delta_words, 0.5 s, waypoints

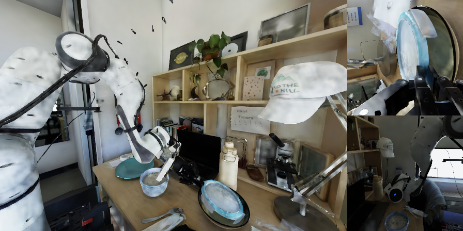R 121 370 453, 78 50 -37, -46 87 19, 12. Camera 483, 0 13 99, 100 0 0

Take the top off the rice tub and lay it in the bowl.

R right 2 down 23 away 2 tipaway 1 cw 1 tipright 1 close 12
